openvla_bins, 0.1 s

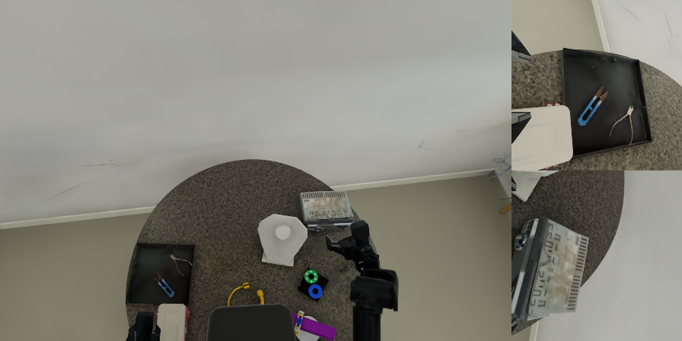R 297 212 1274, -26 -40 88, 95 -27 16, 107. L -345 496 1128, -21 -11 97, 97 12 22, 51. Camera 1388, 1 -48 -88

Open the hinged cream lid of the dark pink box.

128 128 128 128 128 128 255 132 132 128 118 135 128 119
